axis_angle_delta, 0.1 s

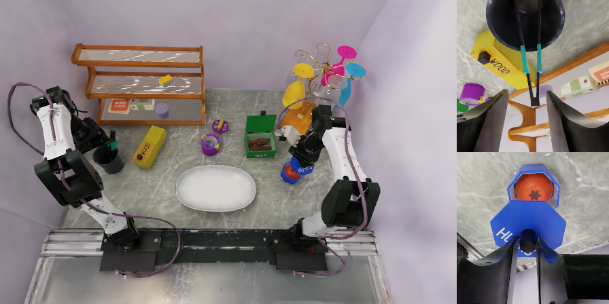R 269 -316 149, 11 23 -97, 90 -43 0, 18. L 329 420 182, 9 -7 -99, 70 71 1, 44. Camera -156 5 976, 48 -4 -87, 0 -100 5

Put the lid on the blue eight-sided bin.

right position: 2.0 1.2 -5.5; rotation: 0.06 -0.34 0.94 4.5; gripper: 0.0
left position: 0.0 0.0 0.0; rotation: 0.88 0.48 0.01 0.1; gripper: 4.4
